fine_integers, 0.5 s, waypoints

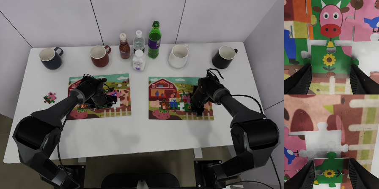R 289 -262 22, -6 0 -100, -100 4 6, 43. L 305 166 18, -2 -1 -100, 7 -100 1, 49. Camera 11 -3 848, 39 -2 -92, -3 -100 1
28865,-26155,2151,21456,-22316,-590,4306,30507,16648,1797,31275,1125,-339,4892

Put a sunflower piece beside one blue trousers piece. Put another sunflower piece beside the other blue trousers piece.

29851,-26288,2135,21368,-22507,-490,3206,30486,16602,1799,31273,1127,-340,3812
